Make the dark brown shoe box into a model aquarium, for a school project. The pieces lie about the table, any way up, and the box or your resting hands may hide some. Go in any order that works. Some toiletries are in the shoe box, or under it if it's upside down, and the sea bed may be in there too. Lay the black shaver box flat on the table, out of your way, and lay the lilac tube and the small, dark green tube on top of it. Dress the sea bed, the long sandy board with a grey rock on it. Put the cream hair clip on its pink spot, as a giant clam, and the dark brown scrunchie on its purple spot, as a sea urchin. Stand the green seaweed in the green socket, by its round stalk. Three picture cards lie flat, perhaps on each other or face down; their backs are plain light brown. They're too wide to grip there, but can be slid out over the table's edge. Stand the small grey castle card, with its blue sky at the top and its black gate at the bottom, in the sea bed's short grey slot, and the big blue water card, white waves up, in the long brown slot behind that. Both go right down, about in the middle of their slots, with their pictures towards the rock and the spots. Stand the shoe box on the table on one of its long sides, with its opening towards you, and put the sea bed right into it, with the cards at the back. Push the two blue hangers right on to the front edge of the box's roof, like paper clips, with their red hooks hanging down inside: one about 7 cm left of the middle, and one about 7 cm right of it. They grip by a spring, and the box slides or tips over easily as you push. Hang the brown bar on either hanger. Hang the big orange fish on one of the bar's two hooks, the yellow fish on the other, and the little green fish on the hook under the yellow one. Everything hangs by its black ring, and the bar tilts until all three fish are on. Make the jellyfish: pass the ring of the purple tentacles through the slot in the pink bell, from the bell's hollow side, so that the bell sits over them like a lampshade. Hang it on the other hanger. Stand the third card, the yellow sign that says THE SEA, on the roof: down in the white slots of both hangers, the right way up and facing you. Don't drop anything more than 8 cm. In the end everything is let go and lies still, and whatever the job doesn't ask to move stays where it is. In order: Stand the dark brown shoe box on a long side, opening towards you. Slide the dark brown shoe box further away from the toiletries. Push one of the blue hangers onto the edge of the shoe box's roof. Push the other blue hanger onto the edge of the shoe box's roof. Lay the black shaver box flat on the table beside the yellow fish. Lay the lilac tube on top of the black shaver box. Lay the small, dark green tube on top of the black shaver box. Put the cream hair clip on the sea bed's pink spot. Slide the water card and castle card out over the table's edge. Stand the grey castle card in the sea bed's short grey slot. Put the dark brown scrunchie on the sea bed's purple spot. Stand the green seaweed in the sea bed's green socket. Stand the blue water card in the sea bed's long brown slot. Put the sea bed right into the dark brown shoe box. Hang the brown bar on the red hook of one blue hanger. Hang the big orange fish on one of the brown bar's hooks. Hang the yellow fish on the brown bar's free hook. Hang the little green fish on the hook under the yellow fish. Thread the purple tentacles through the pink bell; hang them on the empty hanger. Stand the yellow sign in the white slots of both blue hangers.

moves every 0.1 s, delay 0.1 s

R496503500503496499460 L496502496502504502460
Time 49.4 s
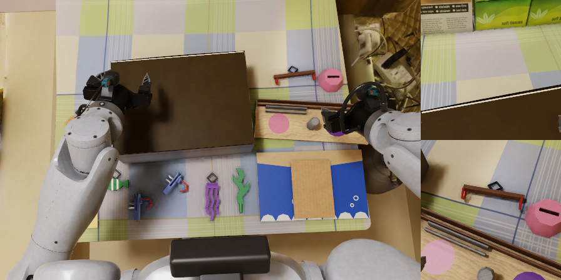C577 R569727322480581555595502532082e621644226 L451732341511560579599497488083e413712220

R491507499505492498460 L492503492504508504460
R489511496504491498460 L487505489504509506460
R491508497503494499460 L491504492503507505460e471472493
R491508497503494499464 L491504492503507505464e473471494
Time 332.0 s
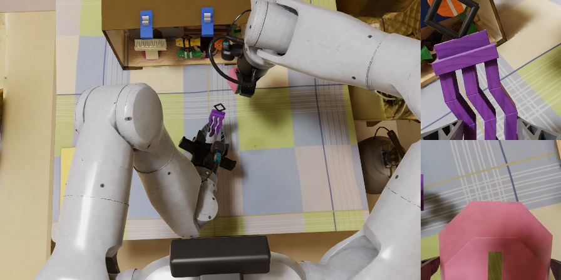C577 R515731337486599504523500597065e578630292 L499759318517546587588532466030e464662295

R491495497e490488500 L506495507505504501490e531493491
R491494498e487486500 L503497505503503501490e515497494
R490492499501500499490 L500498505503501500490
R486492497 L502498505504501499490
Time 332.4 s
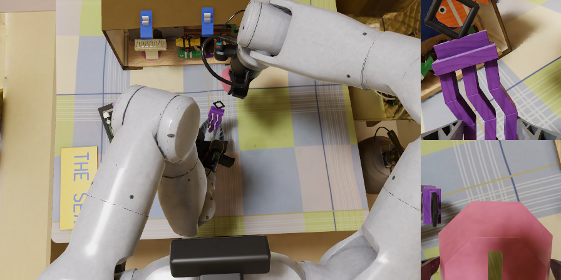C577 R512729336485599504525500597065e575626291 L500759320519541589587534465030e478659292

R486492497500501501490 L501498506504501499490
R486492497e487487499 L501498505505501500490
R486492497e484484498 L501498506502501500490
R493495499 L501499504
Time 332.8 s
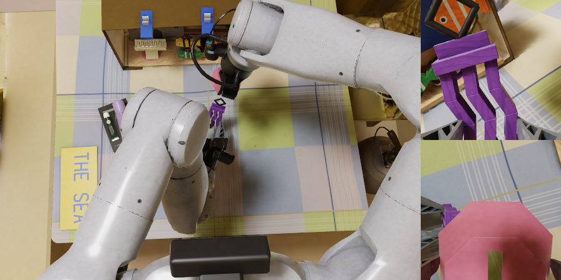C577 R506726334483599504527501596065e572624291 L500758322520538590587536465030e481659291

R497498499 L500500502
hold
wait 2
L504501498e500502500
L513505492498502497490e494506502
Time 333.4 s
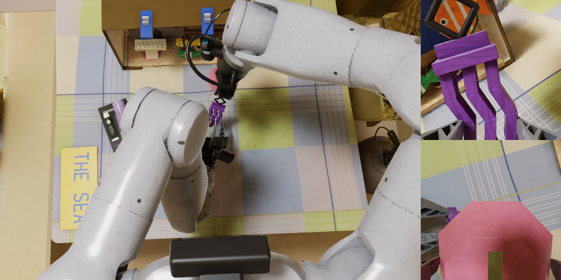C577 R505725334484599505526500597065e570622291 L500758323521538590587536465030e480660291

L525510484495505494490e483513506
L533512480494506492490e475520508
L540510479494506490490e469526507
L542504482496505488490e463531505
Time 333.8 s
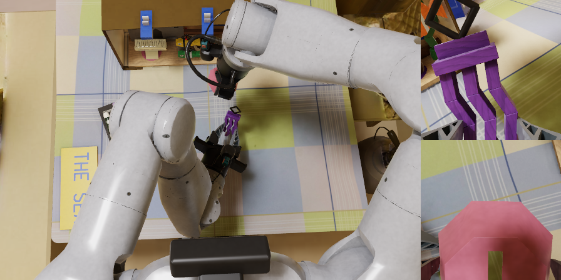C577 R505725334484599505526500597065e570622291 L512761316532540586586526456030e473665293

L539496489499504487490e458535501
L530490499502502488490e453537497
L517486512505499491490e450537491
L501484523508496494490e449536486
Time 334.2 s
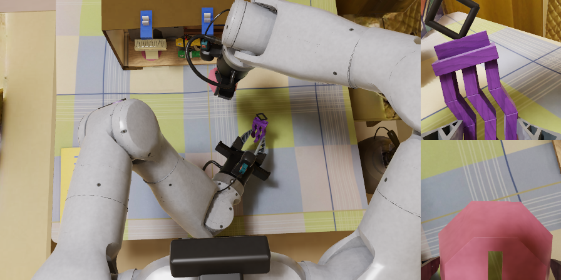C577 R505725334484599505526500597065e570622291 L528758314545532583585513449030e456679292

L485485531511494497490e449534480
L470489535513492502490e451531476
L458494536513490506490e454526473
L452498533513490509490e459521473
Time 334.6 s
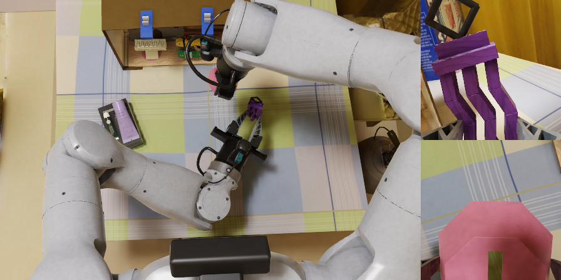C577 R505725334484599505526500597065e570622291 L522751325540515590588522457030e437692283

L450501528511491511490e465515474
L454503521509492510490e471510478
L463502515507494508490e479507483
L477503509503496506490e487503489
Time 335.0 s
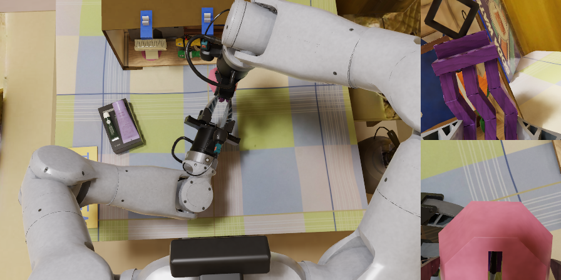C577 R505725334484599505526500597065e570622291 L504751335529505596587540471030e424698274

L490501504501498502490e494501495
L499499501
hold
hold
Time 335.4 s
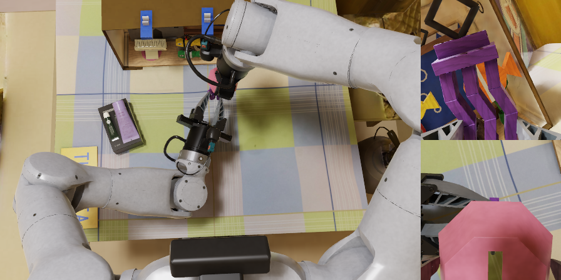C577 R505725334484599505526500597065e570622291 L500751336526505596586544474030e421699271

hold
R500502500
R500503500500501501490
R499504500
R500505500e491494500
R500504501e489492500
R501503502
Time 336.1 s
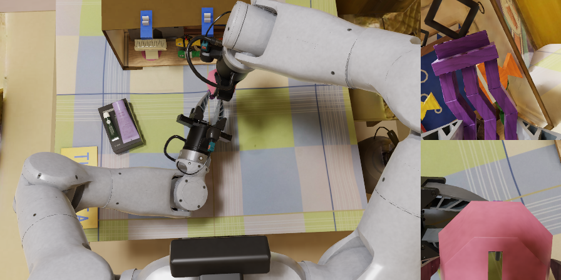C577 R504727334483598504527501596065e568622291 L500751336526505596586544474030e421699271

R500503501
R500504501
R500504501
R500504501e492497501
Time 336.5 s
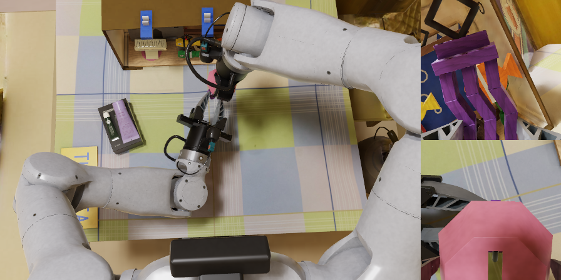C577 R504728334483598505527500596065e567621291 L500751336526505596586544474030e421699271

R500504501e491496501
R500503501500500498490
R500504501
R500504501
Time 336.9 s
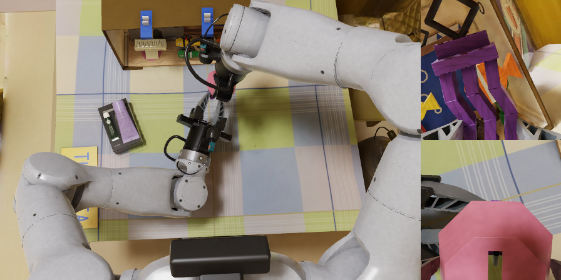C577 R504729334484599504527500596065e564620292 L500751336526505596586544474030e421699271

R500504501
R499504501
R500505500500501500490
R500505500
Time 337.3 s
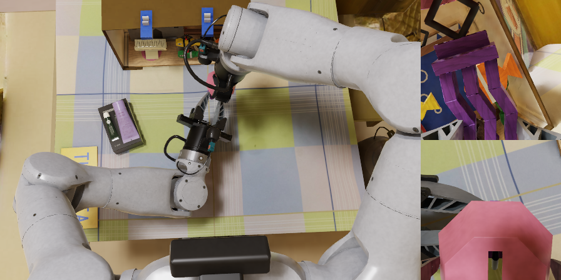C577 R504731334484599505527500596065e563621292 L500751336526505596586544474030e421699271

R500505500
R499504500
R499504501
R499504501
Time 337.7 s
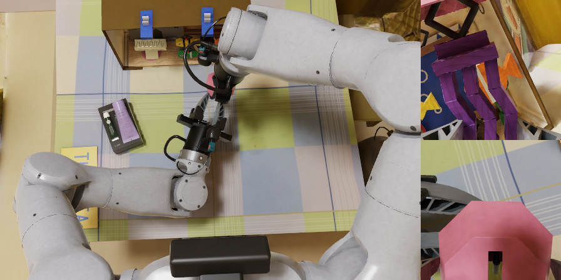C577 R504732334484599504528500596065e563622293 L500751336526505596586544474030e421699271

R500504501e495499501
R500505500e495499500
R500504501
R500503501
